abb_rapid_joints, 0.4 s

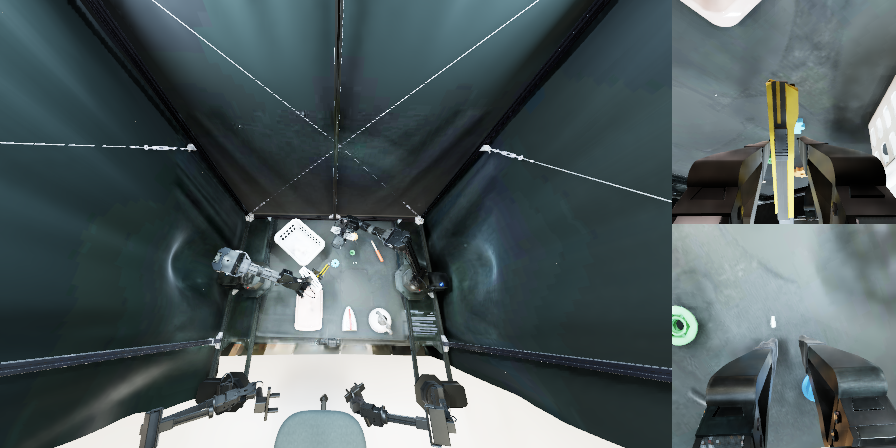R joints -38 36 -12 20 71 -110, 234 -40 40, -30 16 -94, 41 91 2, 15. L joints -13 2 33 43 44 92, 18 73 107, 41 -40 -82, 70 71 0, 20. Camera -241 1 1259, 45 -1 -89, 1 -100 2
T_ROB_R: MoveAbsJ [-37.8,35.7,-12.2,20.5,70.5,-110.2], vmax, fine, tool0;
T_ROB_R: g_MoveTo 15.4;
T_ROB_L: MoveAbsJ [-12.5,1.6,33.4,42.8,43.7,92.2], vmax, fine, tool0;
T_ROB_L: g_MoveTo 20.0;

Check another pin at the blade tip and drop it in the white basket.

T_ROB_R: MoveAbsJ [-38.3,36.7,-11.3,21.3,70.8,-112.4], vmax, fine, tool0;
T_ROB_R: g_MoveTo 15.6;
T_ROB_L: g_MoveTo 0.0;
